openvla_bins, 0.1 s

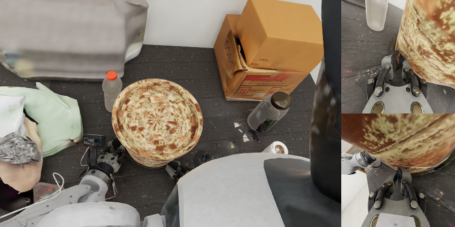R -10 185 838, -85 -45 28, 43 -27 86, 0. L -173 105 856, 28 -61 74, 94 2 -34, 0. Camera 855, 16 -52 -84

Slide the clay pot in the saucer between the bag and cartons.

128 126 127 128 128 128 0 132 127 126 128 128 128 0
